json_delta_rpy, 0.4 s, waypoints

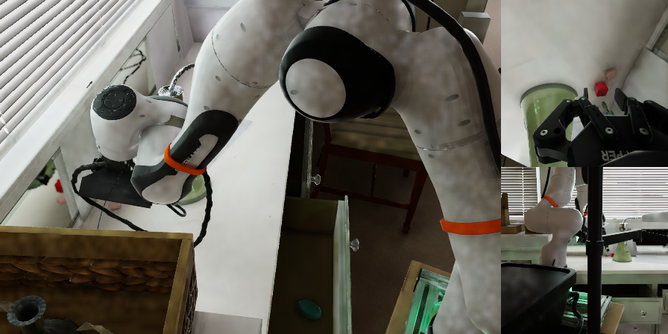R 720 -75 68, 33 -29 -90, 89 41 20, 50. Camera 106 516 766, 36 -70 -62, -89 -46 0

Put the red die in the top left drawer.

{"arm": {"position": {"x": 25.0, "y": -15.1, "z": -8.3}, "rotation": {"roll": -2.9, "pitch": -0.4, "yaw": -3.9}}}
